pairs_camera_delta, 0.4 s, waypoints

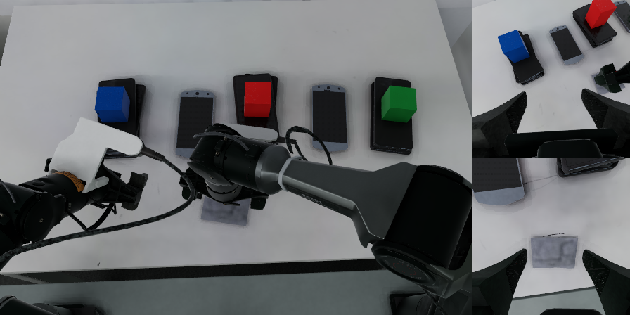R -17 69 724, 2 33 94, 99 13 -7, 93. L -194 24 654, 19 -15 97, 94 33 -13, 93. Camera 728, 1 -40 -92

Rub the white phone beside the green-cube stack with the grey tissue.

R: position x=+0 y=+10 z=+25 rotation rx=-0.8 ry=-0.5 rz=+0.3 grip=+1 | L: position x=+0 y=+0 z=+0 rotation rx=+0.1 ry=+0.0 rz=+0.1 grip=+1
